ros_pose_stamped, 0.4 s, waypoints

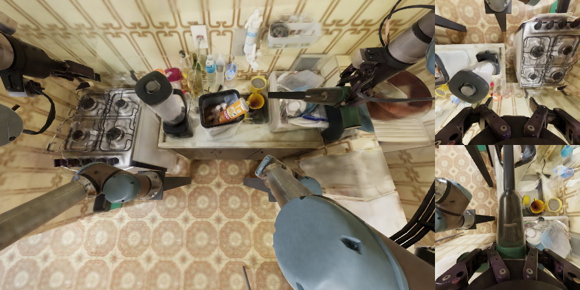R 346 -457 431, 0 0 -100, 100 -6 0, 65. L 375 441 490, 45 0 -89, 3 100 2, 87. Camera 52 -18 833, 25 1 -97, 1 -100 -1
right_pose: {position: {x: 0.3462, y: -0.4570, z: 0.4309}, orientation: {x: -0.729, y: -0.685, z: 0.002, w: 0.001}}
right_gripper: {position: 0.0649}
left_pose: {position: {x: 0.3748, y: 0.4407, z: 0.4902}, orientation: {x: 0.014, y: 0.973, z: 0.006, w: 0.231}}
left_gripper: {position: 0.0872}

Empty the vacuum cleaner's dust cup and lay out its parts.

right_pose: {position: {x: 0.3428, y: -0.4275, z: 0.4421}, orientation: {x: -0.726, y: -0.687, z: 0.003, w: 0.002}}
right_gripper: {position: 0.0244}
